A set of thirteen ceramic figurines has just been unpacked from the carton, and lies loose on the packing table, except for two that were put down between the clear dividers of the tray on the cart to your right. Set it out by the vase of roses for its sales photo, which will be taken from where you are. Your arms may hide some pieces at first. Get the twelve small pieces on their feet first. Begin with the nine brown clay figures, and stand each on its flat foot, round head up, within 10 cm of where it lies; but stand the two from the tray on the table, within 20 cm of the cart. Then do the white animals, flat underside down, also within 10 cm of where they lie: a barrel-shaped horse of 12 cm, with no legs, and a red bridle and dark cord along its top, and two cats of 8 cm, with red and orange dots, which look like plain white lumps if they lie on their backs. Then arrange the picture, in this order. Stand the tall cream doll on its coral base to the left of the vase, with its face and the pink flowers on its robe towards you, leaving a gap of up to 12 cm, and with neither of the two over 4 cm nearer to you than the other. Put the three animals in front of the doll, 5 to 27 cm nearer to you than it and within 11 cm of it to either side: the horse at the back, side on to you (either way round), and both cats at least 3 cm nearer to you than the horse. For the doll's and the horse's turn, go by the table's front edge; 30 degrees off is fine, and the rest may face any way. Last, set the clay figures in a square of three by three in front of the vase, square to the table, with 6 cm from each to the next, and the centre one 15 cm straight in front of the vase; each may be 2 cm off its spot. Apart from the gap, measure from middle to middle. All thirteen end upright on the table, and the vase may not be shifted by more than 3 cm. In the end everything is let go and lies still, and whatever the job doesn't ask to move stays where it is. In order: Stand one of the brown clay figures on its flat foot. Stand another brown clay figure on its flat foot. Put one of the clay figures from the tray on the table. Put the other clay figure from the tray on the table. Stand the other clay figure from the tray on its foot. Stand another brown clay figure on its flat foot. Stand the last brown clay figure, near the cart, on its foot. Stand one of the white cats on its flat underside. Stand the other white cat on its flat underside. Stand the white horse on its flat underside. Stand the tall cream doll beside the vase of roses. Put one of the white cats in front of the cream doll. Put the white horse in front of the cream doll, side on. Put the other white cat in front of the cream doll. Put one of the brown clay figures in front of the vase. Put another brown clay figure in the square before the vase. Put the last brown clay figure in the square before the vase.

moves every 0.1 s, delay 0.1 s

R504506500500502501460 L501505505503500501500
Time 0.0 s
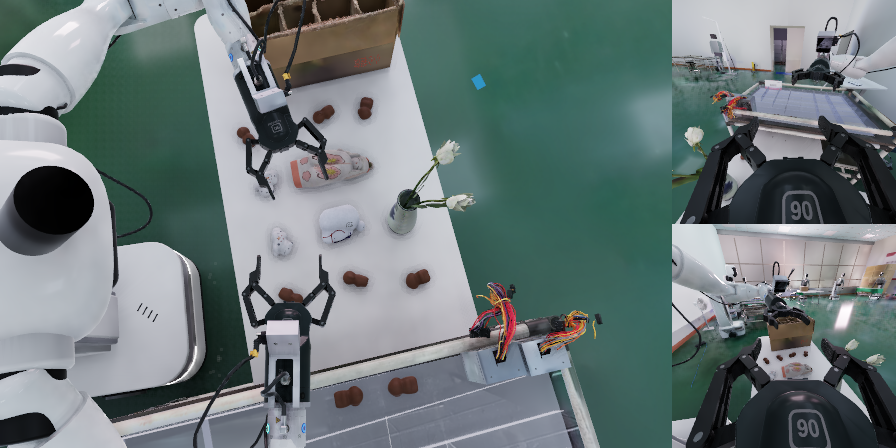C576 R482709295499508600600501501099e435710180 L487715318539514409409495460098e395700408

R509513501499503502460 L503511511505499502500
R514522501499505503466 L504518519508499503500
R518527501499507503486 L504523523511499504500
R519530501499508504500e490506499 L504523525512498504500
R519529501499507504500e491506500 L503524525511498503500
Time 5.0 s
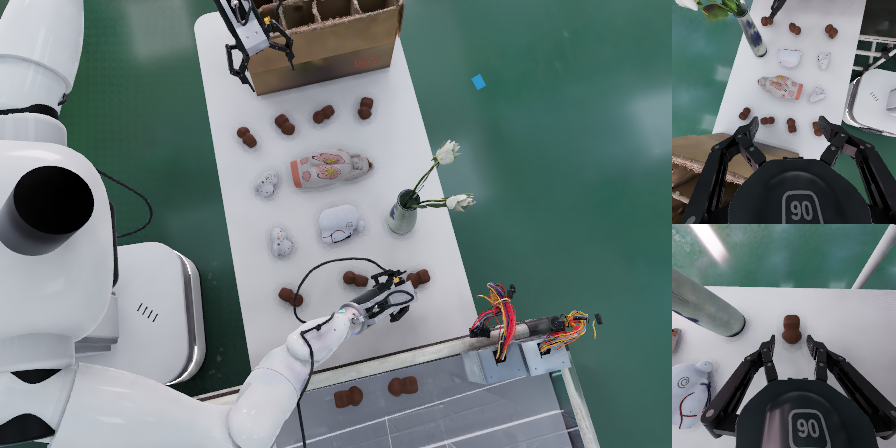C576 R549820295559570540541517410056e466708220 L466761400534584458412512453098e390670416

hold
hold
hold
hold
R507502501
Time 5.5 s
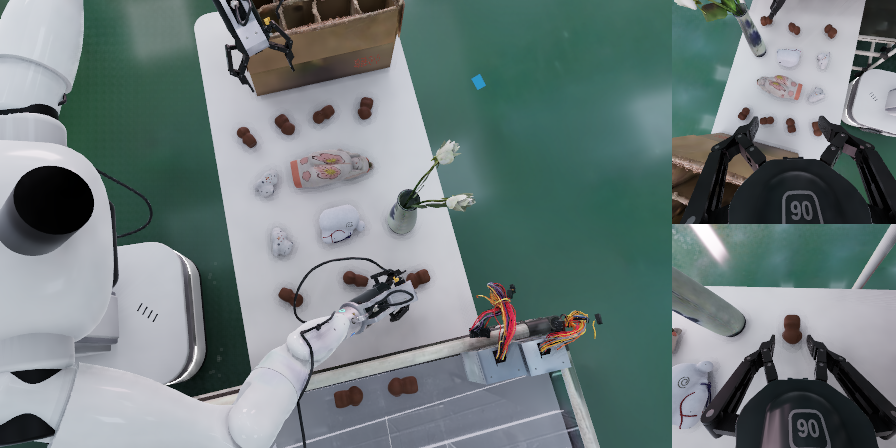C576 R549820295559570540541517410056e466709221 L465761400534584458412512453098e390670416

R513504502
R513507505
R508509508
R505509508
R504507507
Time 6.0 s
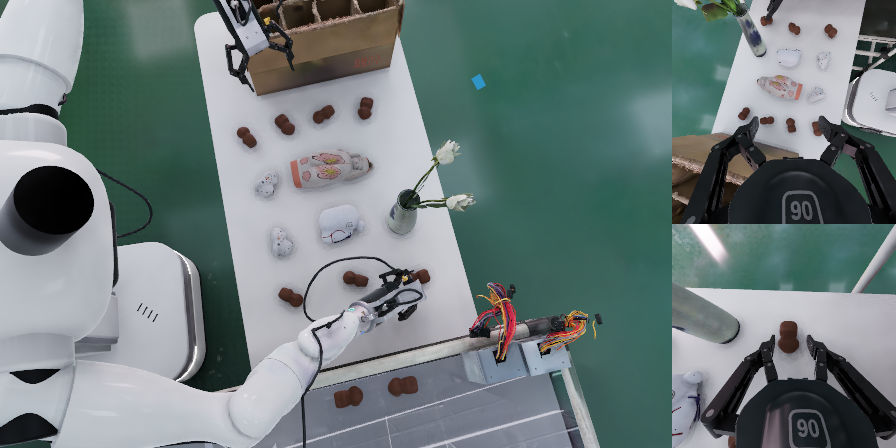C576 R555824296560570540541517410056e465712226 L465761400534584458412512453098e390670416

R503505505
R502505505
R503505504
R503505505
R503505505
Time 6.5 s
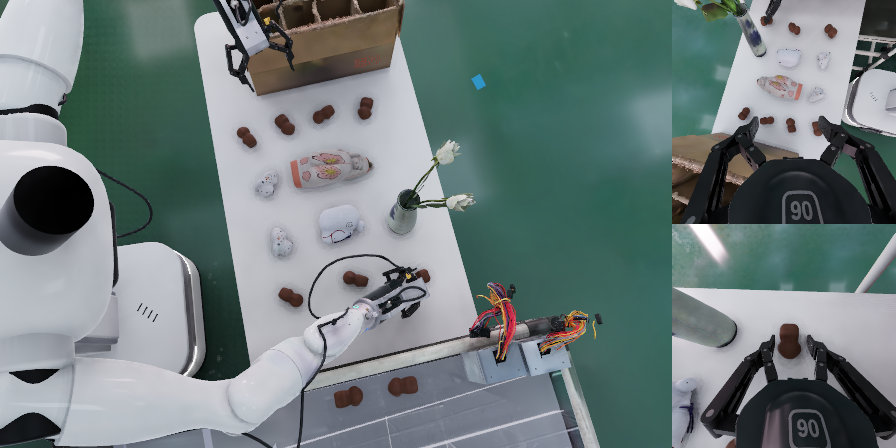C576 R557826298560570540541517410056e464714230 L465761400534584458412512453098e390670416

R501503504
R499501502
hold
hold
hold
R500500500500500501460
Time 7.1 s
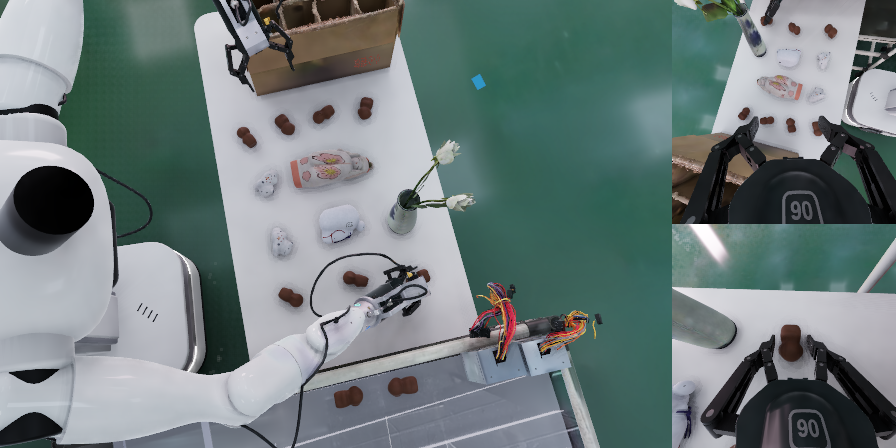C576 R557827299559570540541517410056e463716233 L465761400534584458412512453098e390670416

R500500500500500500460
R501498500500500500460
R500500500500500500462
R501499499500500500462
R500500499500500500462
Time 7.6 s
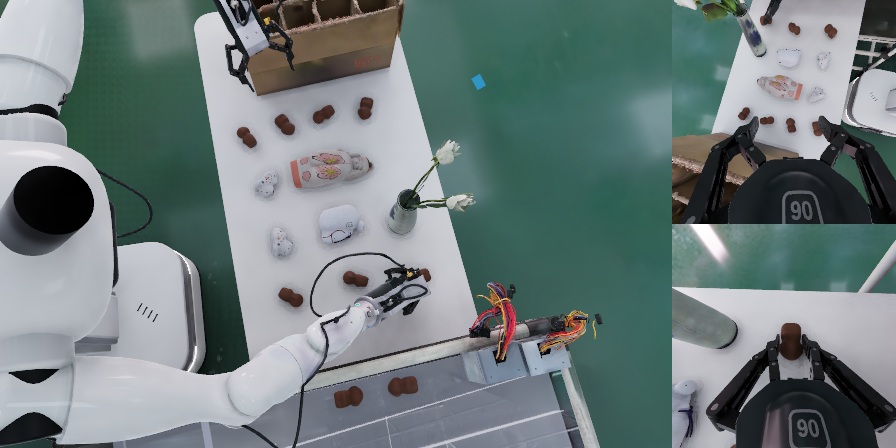C576 R557827299559570540541517410040e464715232 L465761400534584458412512453098e390670416

R500497500
R500492501
R501486500
R502483498
R503488497
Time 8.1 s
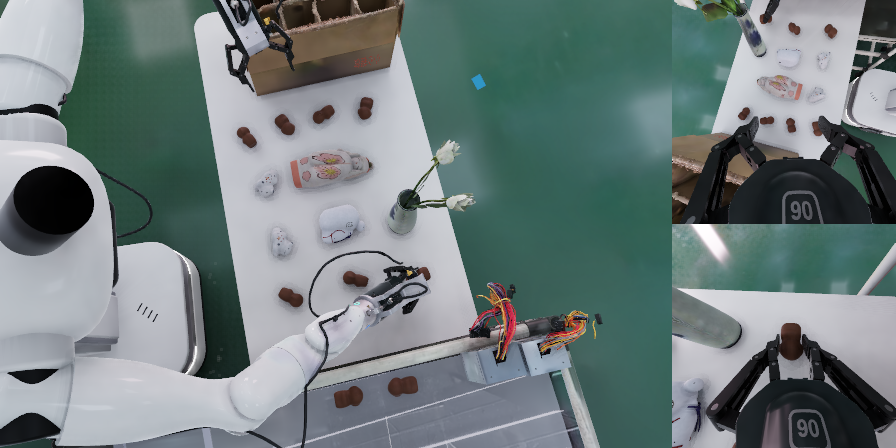C576 R556823300559570541541518411040e466712230 L465761400534584458412512453098e390670416

R503495497
hold
hold
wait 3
R500498499503503502490
R500497499506506504490
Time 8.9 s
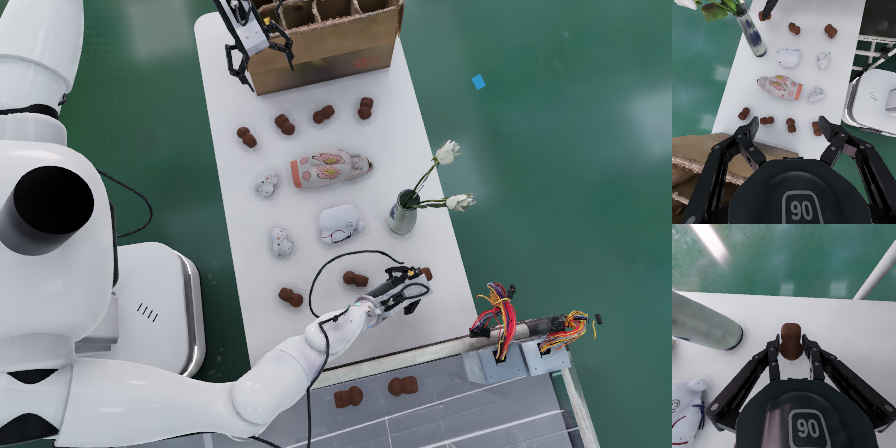C576 R557822299559570541539519410040e467709228 L465761400534584458412512453098e390670416

R498495498509510506490
R496493498512512507490
R495493496513512507490
R495495492513513508490
R493497493512513509490
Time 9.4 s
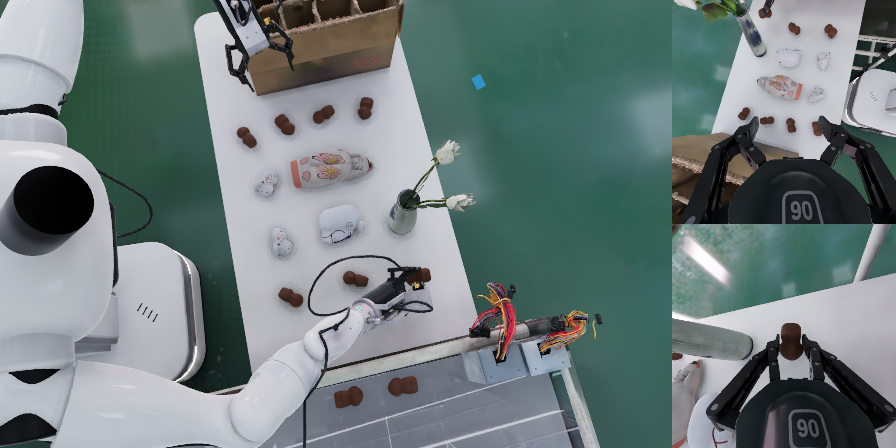C576 R555818298558569543517542411040e466709223 L465761400534584458412512453098e390670416

R494497495512513508490
R495496496512513508490
R493499496512513509490
R495499498511513509490
R495500499511513509490
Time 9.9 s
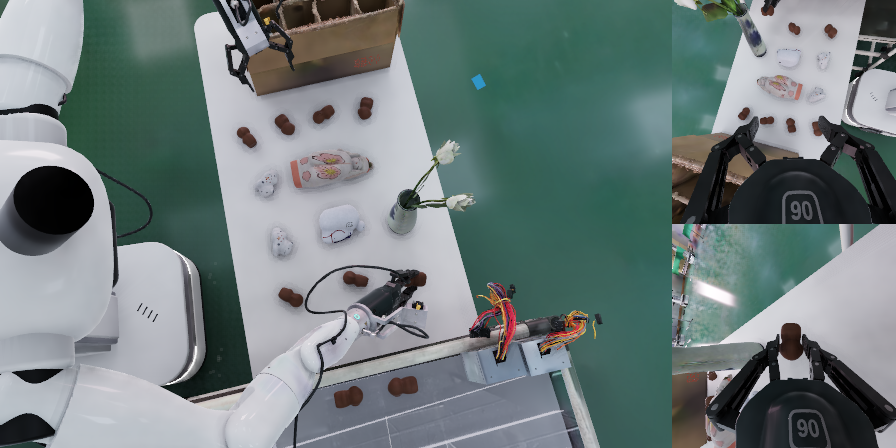C576 R552817296558569544489560421040e464710217 L465761400534584458412512453098e390670416

R496500501511514509490
R496501501511514509490
R496500503511513509490
R496501503510513509490
R497501503510514510490
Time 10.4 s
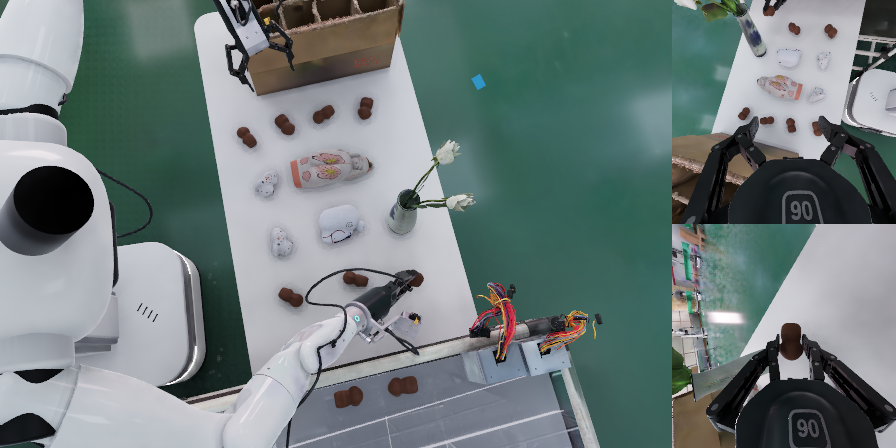C576 R550817297558570543460570440040e463712216 L465761400534584458412512453098e390670416

R496501504511514510490
R497498506511513509490e497504500
R496500504511513509490
R495501503511513510490
R496501502511513510490
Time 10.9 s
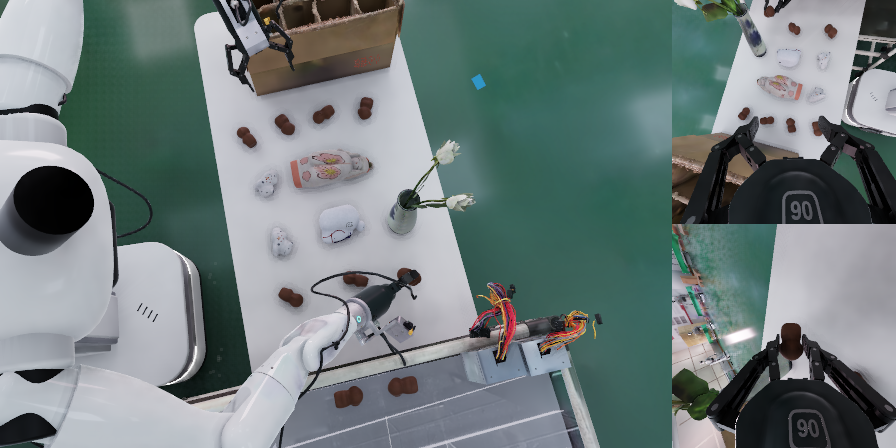C576 R548817298556571543436570467040e462713216 L465761400534584458412512453098e390670416

R498499502511513510490
R498500502510513510490
R499500501510513510490
R500499502511513509490
R499499504511513510490
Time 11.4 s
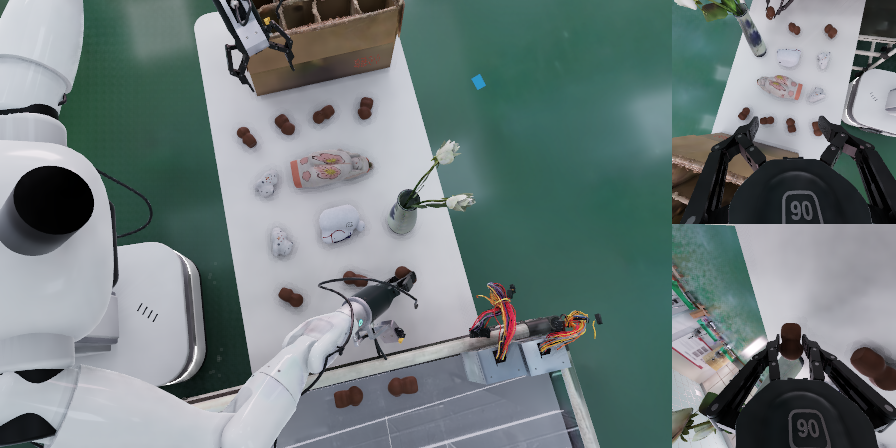C576 R547817299553573544420560497040e462712216 L465761400534584458412512453098e390670416

R498501503511513510490
R499500503511513510490
R498500504512512510490
R499499503512513509490
R500499502511513509490
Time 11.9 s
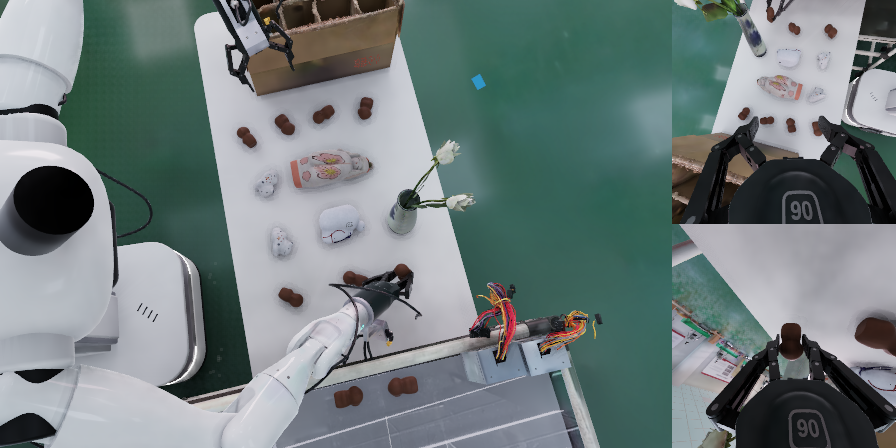C576 R546817300550573547413541528040e462712216 L465761400534584458412512453098e390670416

R497502501511512509490
R498502502512513510490
R499502501512513510490
R500502502512513509490
R500504502512513509490
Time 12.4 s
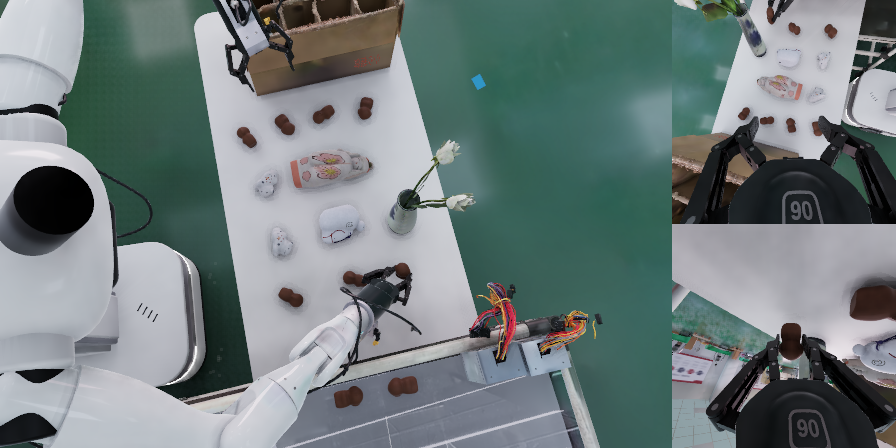C576 R545818302548571551417518553040e461714216 L465761400534584458412512453098e390670416

R500505502511513510490
R502507503508510507490
R501509504505506504490
R499511503503504503490
R500508503503503503490
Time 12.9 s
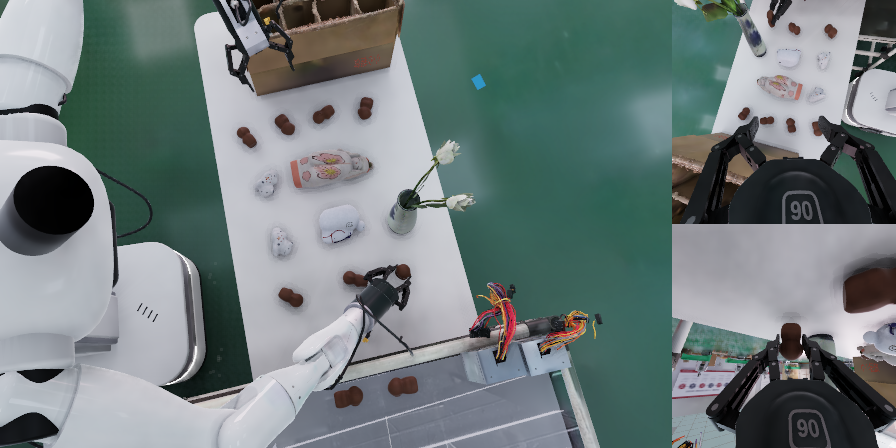C576 R545822302548571552425503566040e459717218 L465761400534584458412512453098e390670416

R500506503502502502490
R499507502502502502490
R499508502
R499508501
R498505502
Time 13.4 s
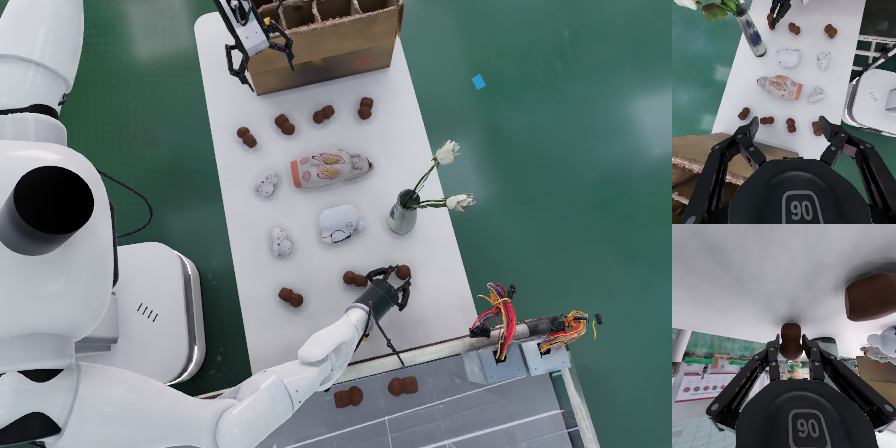C576 R545825302548570552426500567040e457720221 L465761400534584458412512453098e390670416

R498502502
R498502500
R498502500
R498502500
R498502500
R499502500
R499502500
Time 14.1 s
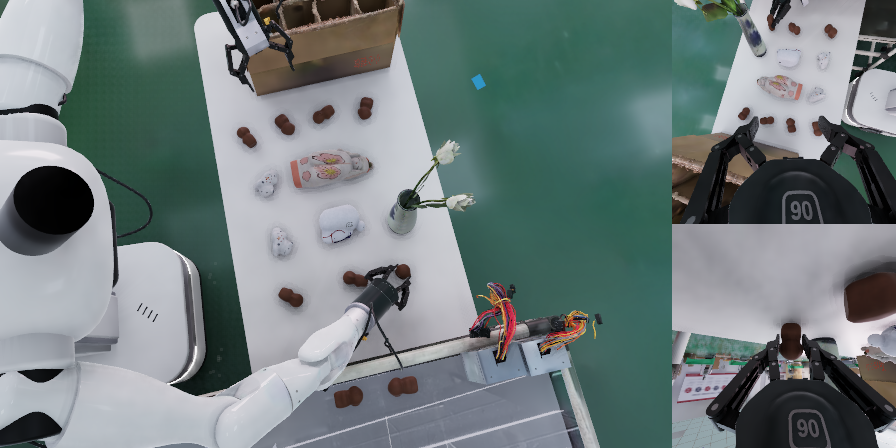C576 R545825302548570553426500567040e457721222 L465761400534584458412512453098e390670416

R499502500
R498502499
R498502499
R498502499499500500515
R499502499499500500515
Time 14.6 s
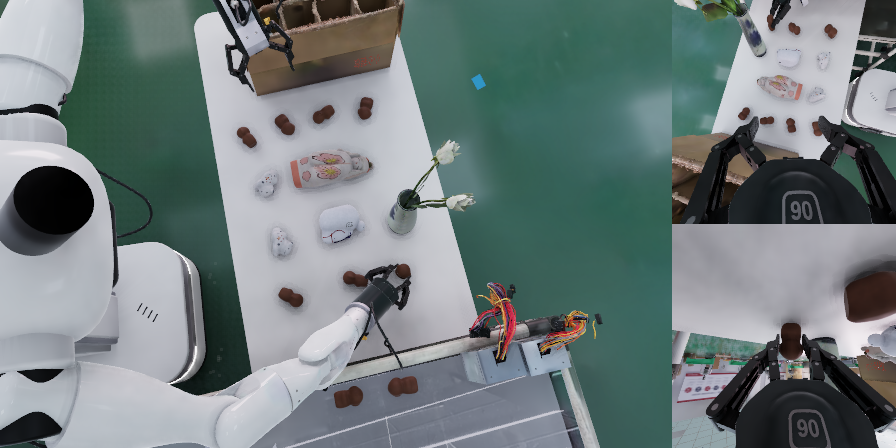C576 R545825303548570552427499568040e457721222 L465761400534584458412512453098e390670416

R499501499499499500513
R505496500
R503497501
R502498500
R501498501
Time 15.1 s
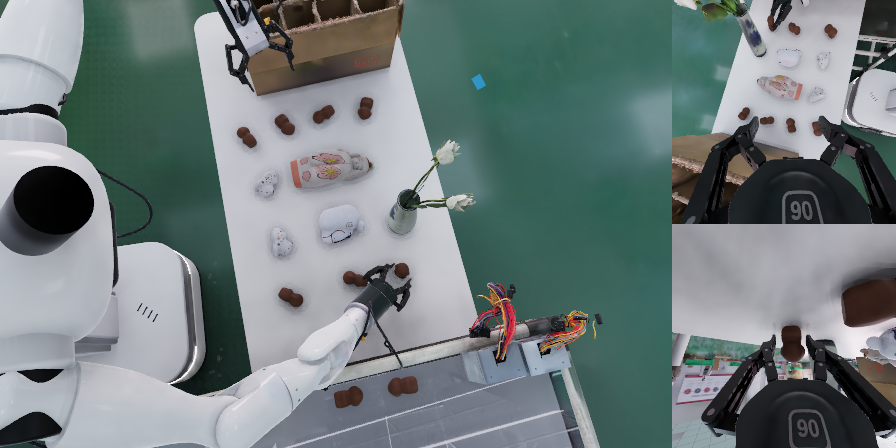C576 R545826302548571552426500568053e457720220 L465761400534584458412512453098e390670416

R495489494
R489481487
R487478479494494499500
R485478478490490499500
R484481484489487500500
